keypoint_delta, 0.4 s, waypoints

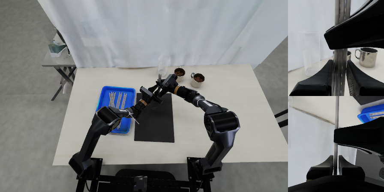R 73 738 497, -68 37 63, -66 8 -75, 9. L 73 785 488, 66 -5 75, 75 0 -66, 18. Camera 928, -2 88 48, 100 2 0

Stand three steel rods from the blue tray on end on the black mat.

R501500500497501497502500504 L500501500511499490488499510
